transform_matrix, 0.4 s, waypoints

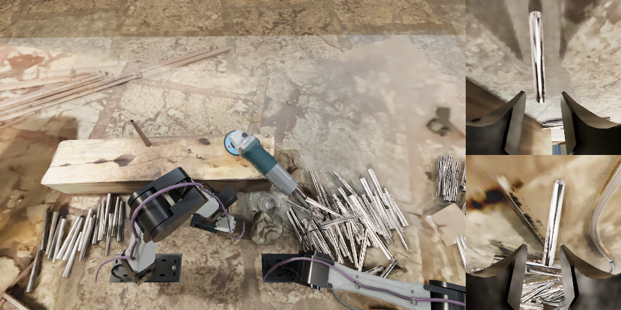R -103 -662 -122, 4 3 -100, -78 62 -1, 39. L 176 104 -111, 3 17 -98, -97 25 2, 41. Camera 11 -44 808, 42 1 -91, 0 -100 -1
right matrix: -0.623 -0.781 0.042 -0.103 -0.780 0.624 0.034 -0.662 -0.052 -0.012 -0.999 -0.122; gripper: 0.039
left matrix: -0.246 -0.969 0.025 0.176 -0.953 0.247 0.173 0.104 -0.174 0.018 -0.985 -0.111; gripper: 0.041

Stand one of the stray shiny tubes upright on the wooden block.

right matrix: -0.642 -0.764 0.059 -0.102 -0.760 0.645 0.082 -0.652 -0.101 0.008 -0.995 -0.127; gripper: 0.038
left matrix: -0.234 -0.971 0.038 0.180 -0.957 0.237 0.166 0.102 -0.170 0.002 -0.985 -0.114
